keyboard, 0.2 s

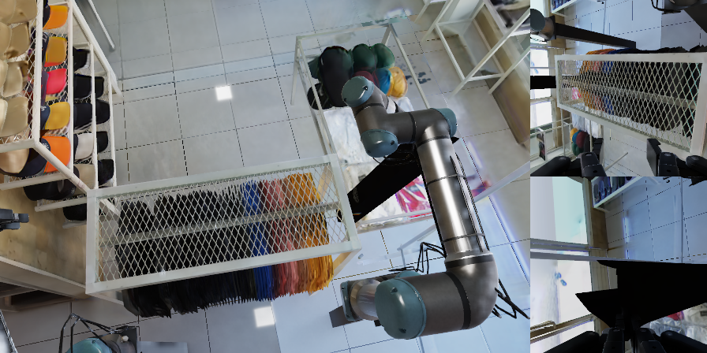R 425 1013 575, 67 74 5, -74 67 -5, 9. L -642 994 300, 60 76 26, -75 64 -15, 49. Camera 2039, 0 92 40, 100 0 0

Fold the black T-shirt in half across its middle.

R> x9
